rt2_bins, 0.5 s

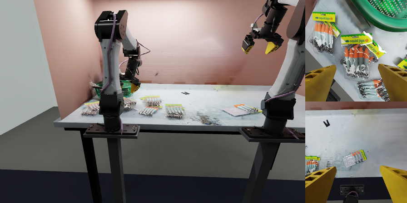R 280 -357 318, 46 -1 -89, 0 -100 2, 94. L 304 322 98, 2 31 -95, 74 -65 -19, 93. Camera -519 126 329, 94 4 -33, 5 -100 0

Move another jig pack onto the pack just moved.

0 128 128 128 128 128 128 0 125 130 106 128 128 128 0
